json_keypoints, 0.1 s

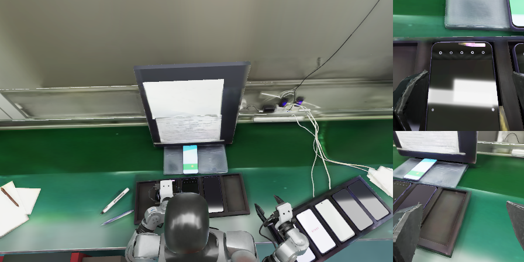R 168 -276 171, 88 39 -26, 39 -92 -7, 80. L 268 114 47, 77 5 -64, 6 -100 0, 79. Camera -113 -19 1086, 56 1 -83, -1 -100 -2
{"right": {"points": [61.6, -322.5, 202.2, 148.4, -229.8, 174.8, 187.0, -321.6, 168.1]}, "left": {"points": [175.9, 108.1, 123.8, 271.1, 64.6, 47.0, 264.9, 163.7, 47.2]}}

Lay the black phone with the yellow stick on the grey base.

{"left": {"points": [170.6, 110.9, 118.4, 265.3, 67.5, 40.7, 258.8, 167.0, 41.2]}}
